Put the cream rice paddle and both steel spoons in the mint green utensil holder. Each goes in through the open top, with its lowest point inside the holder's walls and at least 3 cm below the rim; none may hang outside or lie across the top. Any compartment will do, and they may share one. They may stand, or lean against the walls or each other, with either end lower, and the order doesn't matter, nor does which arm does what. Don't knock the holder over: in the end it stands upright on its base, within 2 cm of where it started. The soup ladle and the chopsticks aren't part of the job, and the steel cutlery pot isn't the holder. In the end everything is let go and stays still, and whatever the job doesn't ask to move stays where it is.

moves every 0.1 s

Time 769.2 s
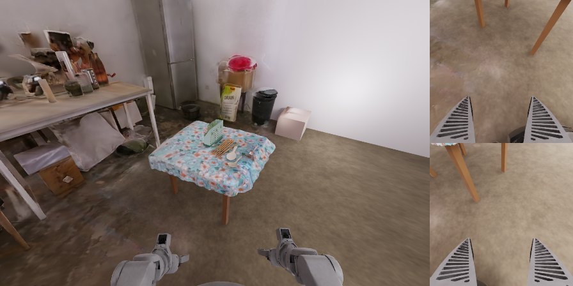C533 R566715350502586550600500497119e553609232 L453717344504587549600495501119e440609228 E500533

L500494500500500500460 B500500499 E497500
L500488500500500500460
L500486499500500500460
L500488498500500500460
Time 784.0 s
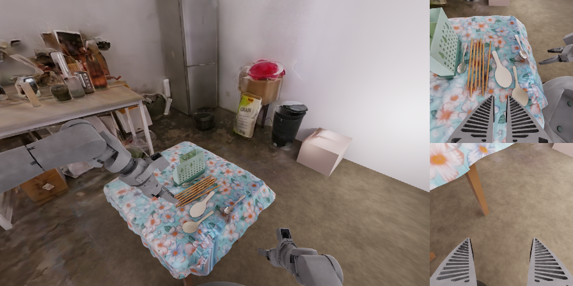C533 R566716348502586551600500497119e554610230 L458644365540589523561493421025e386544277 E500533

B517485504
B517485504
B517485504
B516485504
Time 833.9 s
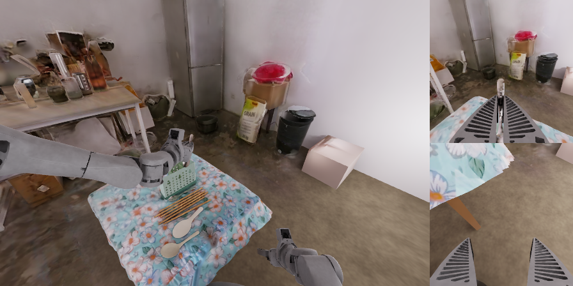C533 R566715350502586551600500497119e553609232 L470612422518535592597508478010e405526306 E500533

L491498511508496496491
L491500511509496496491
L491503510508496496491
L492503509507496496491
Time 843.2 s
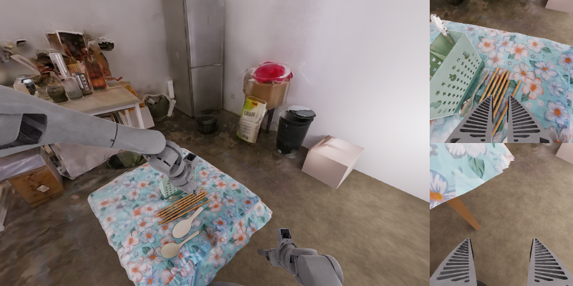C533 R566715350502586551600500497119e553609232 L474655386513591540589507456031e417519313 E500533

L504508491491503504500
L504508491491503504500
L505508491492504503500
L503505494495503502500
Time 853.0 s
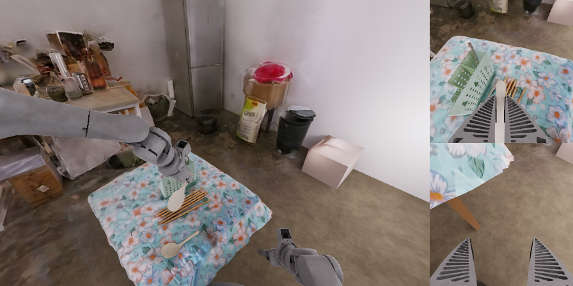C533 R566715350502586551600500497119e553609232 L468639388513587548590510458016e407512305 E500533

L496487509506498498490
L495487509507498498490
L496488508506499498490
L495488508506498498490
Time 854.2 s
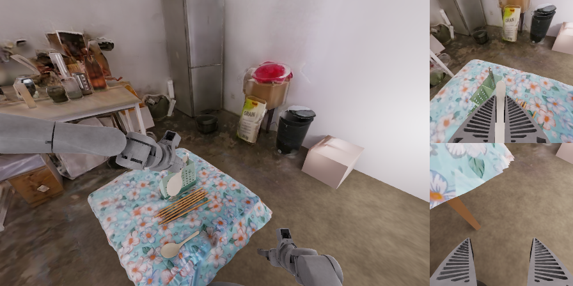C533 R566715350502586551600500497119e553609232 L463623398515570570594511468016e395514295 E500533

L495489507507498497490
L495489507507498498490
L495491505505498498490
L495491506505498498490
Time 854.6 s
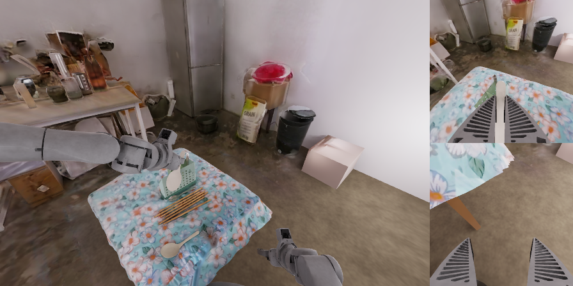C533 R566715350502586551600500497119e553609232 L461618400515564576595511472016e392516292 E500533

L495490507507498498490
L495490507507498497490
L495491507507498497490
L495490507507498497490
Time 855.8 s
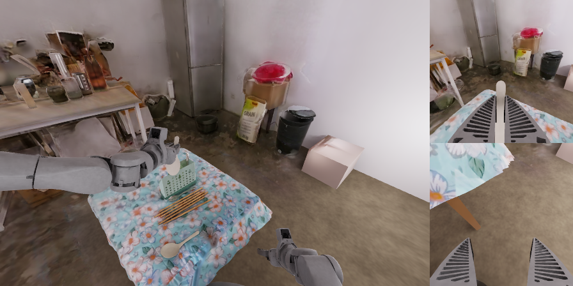C533 R566715350502586551600500497119e553609232 L455605409513537592598508483016e390524289 E500533

L492494509510497496490e506511510
L497492508508498497490
L495496508510497497490
L493498510514496496490
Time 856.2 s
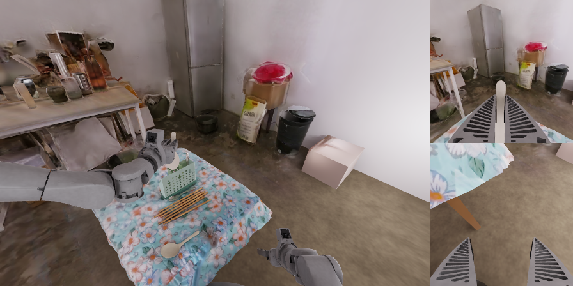C533 R566715350502586551600500497119e553609232 L452601413509522597599505489016e392529293 E500533

L496504506510497496490
L498512504510497496490
L497511506514497495490
L499516502510498496490
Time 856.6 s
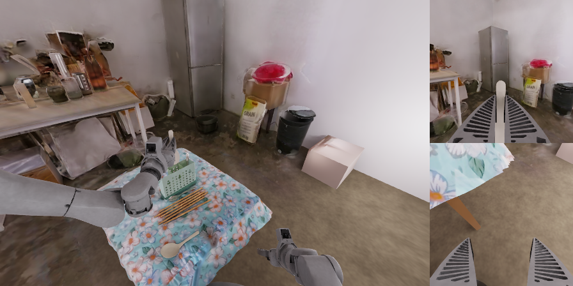C533 R566715350502586551600500497119e553609232 L450602416505505600600501495016e399541299 E500533

L502520498503499498490
L503517499e502519497
L502517499e499518494
L500526495
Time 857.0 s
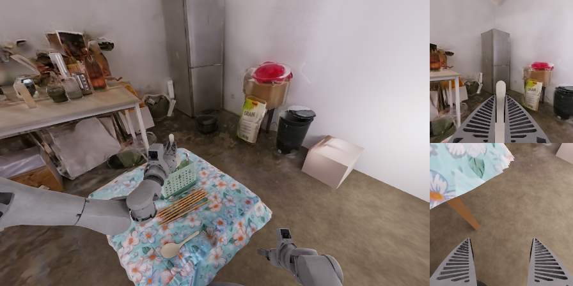C533 R566715350502586551600500497119e553609232 L450608416504503600600500496016e401548300 E500533

L501523496
L504517498
L504516499
L504516499e502516496
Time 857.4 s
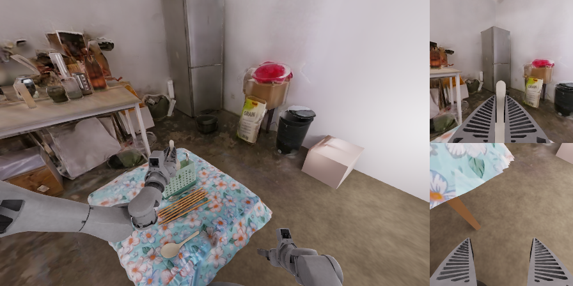C533 R566715350502586551600500497119e553609232 L449614416504503600600500496016e403553300 E500533

L504516499e501517494
L502524495
L503523496
L504517498
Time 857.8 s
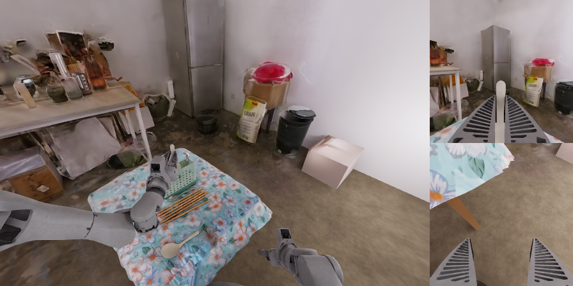C533 R566715350502586551600500497119e553609232 L449620416504503600600500496016e404558299 E500533

L504516498
L504515498
L503514499e502514494
L503512499e500513493
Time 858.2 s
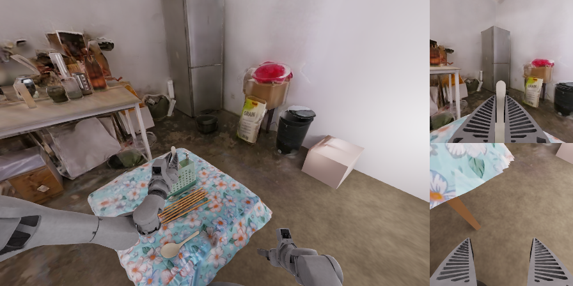C533 R566715350502586551600500497119e553609232 L450624416504502600600499496016e407563298 E500533

L502518495
L503515496
L503510498
L503508499
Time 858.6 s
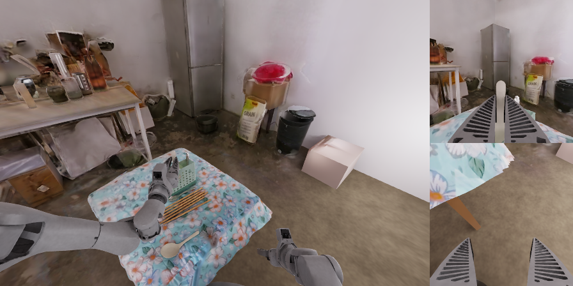C533 R566715350502586551600500497119e553609232 L450629416504503600600500496016e408566297 E500533

L503508499
L503508499
L502507499e499508494
L502506499e498508493
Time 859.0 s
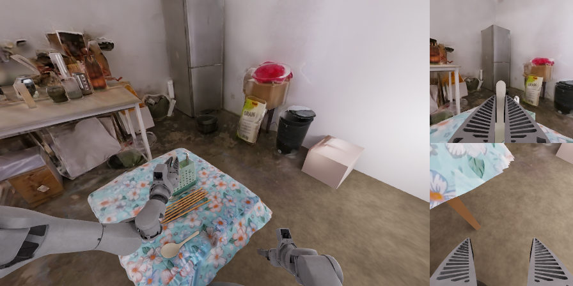C533 R566715350502586551600500497119e553609232 L450630416504502600600499496016e409568297 E500533

L502512495
L502510497
L503506499
L503504499
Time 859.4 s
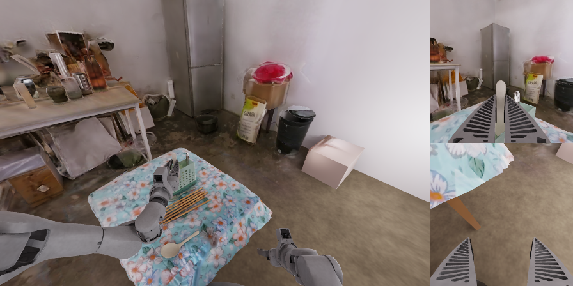C533 R566715350502586551600500497119e553609232 L450633416504503600600500496016e409570296 E500533

L503503498
L503503499
L502504499
L502504499e498506495
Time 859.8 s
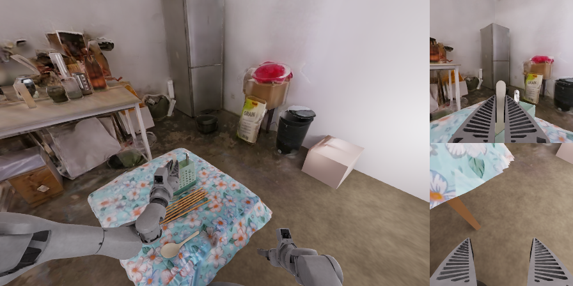C533 R566715350502586551600500497119e553609232 L450633416504503600600500496016e410571296 E500533

L502503499e497505494
L503508496
L502507497
L503505498
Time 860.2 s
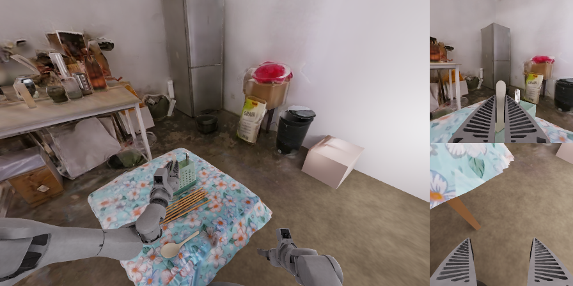C533 R566715350502586551600500497119e553609232 L449635416504503600600500496016e410572294 E500533

L503504498
L504503499
L503503499
L503502499
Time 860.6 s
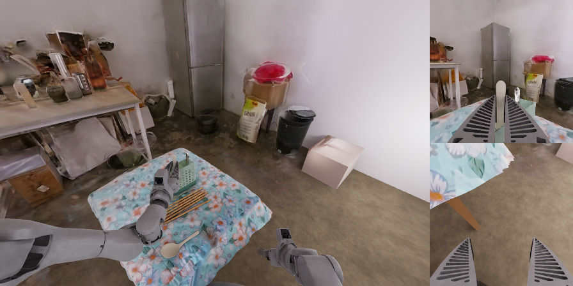C533 R566715350502586551600500497119e553609232 L450636416504503600600500496016e410573294 E500533

L503501499500501500514
L503501499500501500514
L503501499500501500513
L502501499
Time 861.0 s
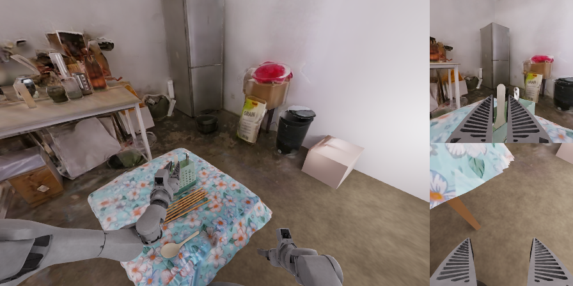C533 R566715350502586551600500497119e553609232 L450636415504503600600500496028e410573294 E500533

hold
hold
hold
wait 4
L499499494
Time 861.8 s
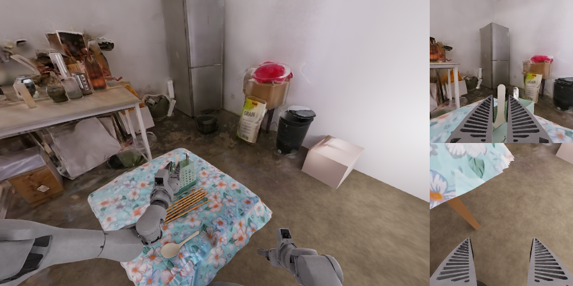C533 R566715350502586551600500497119e553609232 L450636415505503600600500495028e410573294 E500533

L499499488
L498499486
L498499488
L501500489495501503500
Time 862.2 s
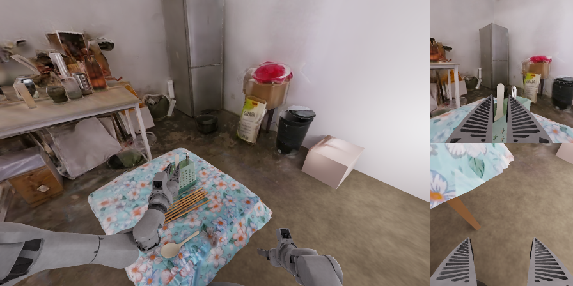C533 R566715350502586551600500497119e553609232 L451636409506505600600501494028e407571292 E500533

L505501488490503507500
L504497493491503507500e475476492
L502497495491503507500e477476491
L505506490488504509500
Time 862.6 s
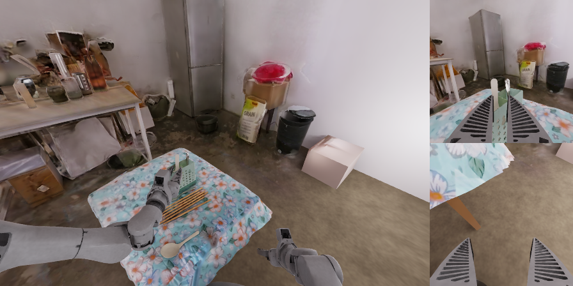C533 R566715350502586551600500497119e553609232 L454637405510519598599509488028e398562290 E500533

L504503493490503508500
L505500496490503508491
L507504493487505509491
L505500497491504507500
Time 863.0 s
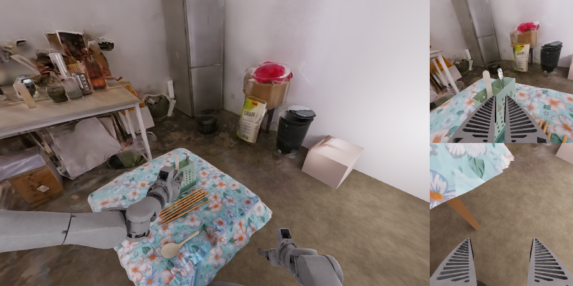C533 R566715350502586551600500497119e553609232 L457639402513535593596518480018e393553289 E500533

L502502499491503507500
L504510496487504509500
L505510498486506511500
L504510500486506511500
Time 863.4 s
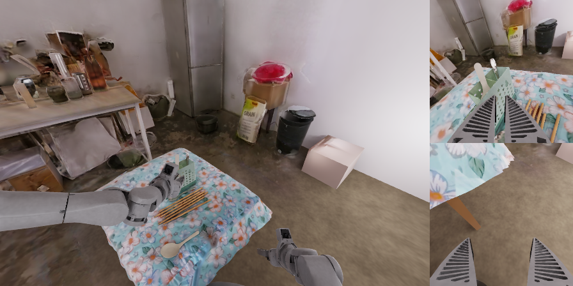C533 R566715350502586551600500497119e553609232 L458644400513553584592525470018e393545291 E500533

L503504502491504507500
L503504503492503507500
L501511501489504508500
L502507503491504507500
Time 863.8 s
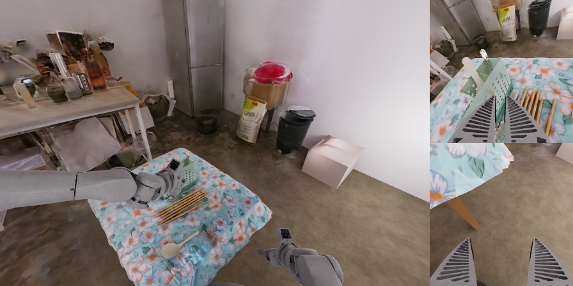C533 R566715350502586551600500497119e553609232 L459648399511564576588529462018e395541295 E500533

L501507504491504507500
L502511502489504508500
L501508503491503507500
L502508503491504507500
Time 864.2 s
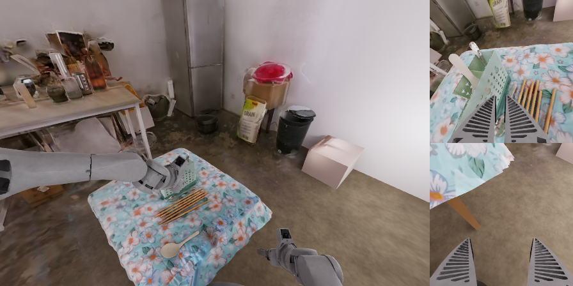C533 R566715350502586551600500497119e553609232 L460652400508576565582532453018e401537302 E500533

L501512502489504508500
L501509503491504507500
L502509503492504507500
L501510501491503507500
